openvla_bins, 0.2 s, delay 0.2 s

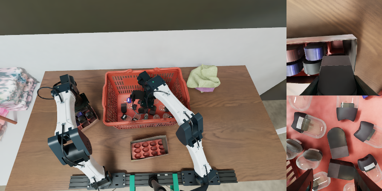R 11 55 857, -21 46 87, 17 -86 49, 47. L -351 66 823, -11 36 93, 83 -48 28, 36. Camera 916, 0 -46 -89

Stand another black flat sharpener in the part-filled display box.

128 132 135 127 127 126 130 128 128 128 127 127 128 70
